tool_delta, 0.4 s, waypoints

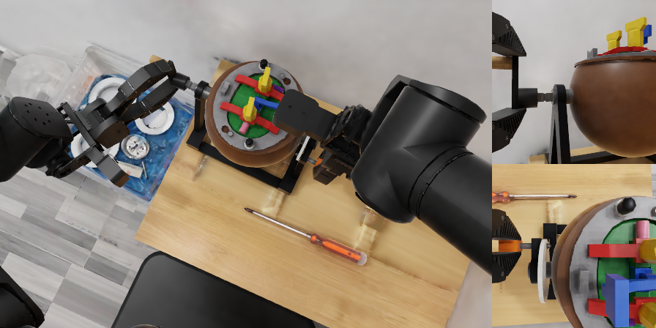R 137 737 168, -10 99 5, 45 0 90, 14. L -137 724 334, 77 -2 63, 1 100 1, 67. Camera 884, 0 97 23, 100 0 0

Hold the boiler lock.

R500500500500500500486 L505500502500500500459
